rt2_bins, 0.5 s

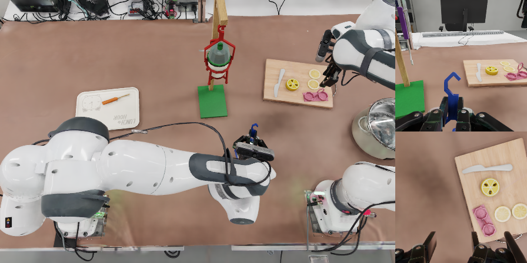R 415 -460 267, 0 1 -100, 92 -40 0, 50. L 218 -180 197, 91 -24 -34, -25 -97 2, 14. Camera -92 24 1045, 36 1 -93, 0 -100 -1

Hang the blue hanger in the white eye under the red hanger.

0 128 128 128 128 128 128 105 104 136 143 108 65 102 255
